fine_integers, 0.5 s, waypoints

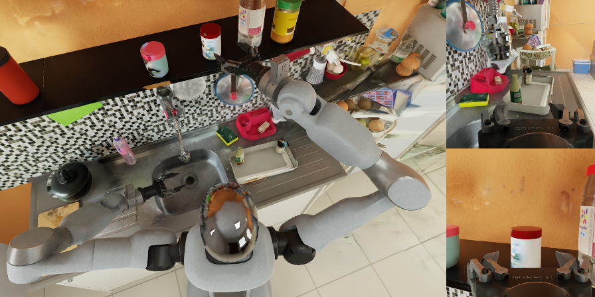R 512 -23 741, 82 57 -3, 57 -82 0, 87. L 336 195 196, 45 -87 -21, -89 -46 0, 66. Camera -177 11 1243, 54 -1 -84, -5 -100 -2
51158,-2307,74125,-19063,-6002,-18542,8728,33607,19478,19577,17420,-10620,14047,6602

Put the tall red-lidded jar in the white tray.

51189,-2328,74091,-19068,-6013,-18525,8730,32768,22439,20435,17477,-10514,14124,6642
